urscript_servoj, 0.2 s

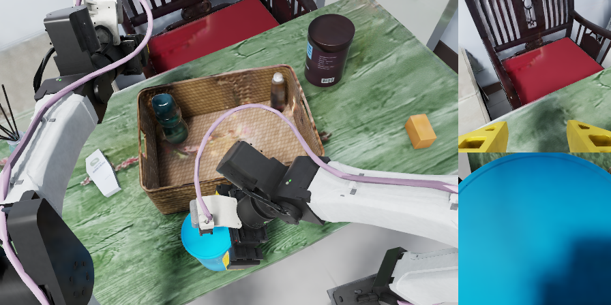R joints 42 79 41 -23 -26 -35, 183 27 88, 4 62 -79, 99 -11 -3, 91. L joints -11 109 92 -9 6 3, 559 101 254, 85 -28 -44, -32 -95 -1, 42. Camera -6 -1 710, 49 -4 -87, -28 -95 -11
servoj([0.7256, 1.3743, 0.7194, -0.4095, -0.4471, -0.6067]) # right
rq_move(8) # right
servoj([-0.1949, 1.9089, 1.6138, -0.1626, 0.1119, 0.0591]) # left
rq_move(142) # left

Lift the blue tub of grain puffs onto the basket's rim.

servoj([0.7302, 1.3712, 0.6841, -0.3249, -0.4344, -0.5892]) # right
rq_move(60) # right
rq_move(141) # left
